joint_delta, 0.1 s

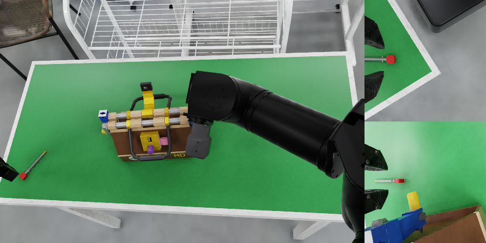R joints -79 -33 101 -87 40 -12 64, 570 -130 112, 42 -9 -90, 20 98 -1, 29. L joints -81 75 -92 -104 -103 -82 8, 356 426 110, -1 1 -100, 52 85 0, 40. Camera 157 -198 915, 40 19 -90, 10 -98 -16

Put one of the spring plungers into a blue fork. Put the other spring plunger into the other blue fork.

R508505502511505504493501 L506497494506498512497501
